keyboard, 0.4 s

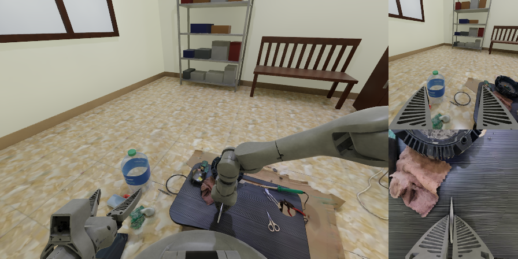R 132 707 408, 2 100 8, 93 1 -37, 8. L -230 433 302, 0 34 94, 100 -3 1, 119. Base. Camera 727, 0 55 84, 100 -1 0

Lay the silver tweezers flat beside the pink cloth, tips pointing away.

R> d3 f2 x5
